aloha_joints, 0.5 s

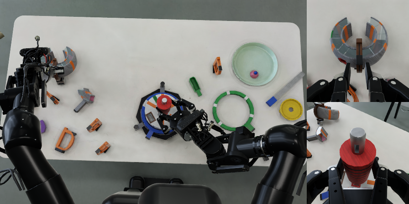R joints 88 -19 -34 109 -80 -26 -38, 383 4 188, 63 58 -51, 68 -74 0, 52. L joints -90 32 61 -43 25 -32 -6, 505 431 146, 40 6 -92, 12 -99 -1, 27. Camera 140 29 1358, 21 1 -98, 5 -100 0
[-1.570, 0.554, 1.070, -0.759, 0.443, -0.567, -0.104, 0.30, 1.541, -0.333, -0.596, 1.910, -1.404, -0.448, -0.665, 0.59]

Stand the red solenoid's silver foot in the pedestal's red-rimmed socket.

[-1.570, 0.554, 1.070, -0.759, 0.443, -0.567, -0.104, 0.30, 1.489, -0.311, -0.598, 1.872, -1.443, -0.456, -0.668, 0.13]
